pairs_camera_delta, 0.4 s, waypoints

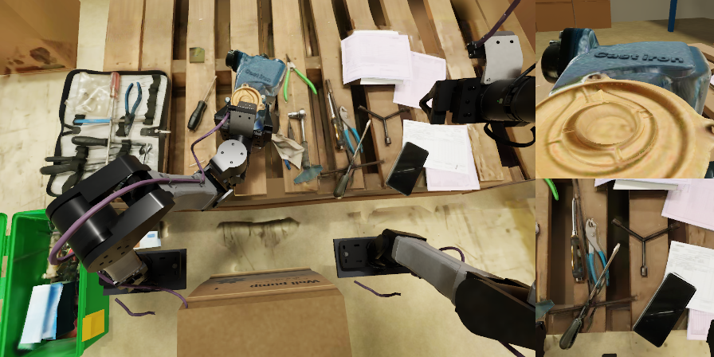R 335 -141 455, -3 -28 96, 100 -6 1, 90. L -46 -178 620, 18 -94 30, 98 19 -2, 86. Camera 722, 3 -24 -97

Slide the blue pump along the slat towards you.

R: position x=+0 y=+0 z=+0 | L: position x=+13 y=+48 z=+2 rotation rx=-3.1 ry=-1.1 rz=+5.6 grip=-40
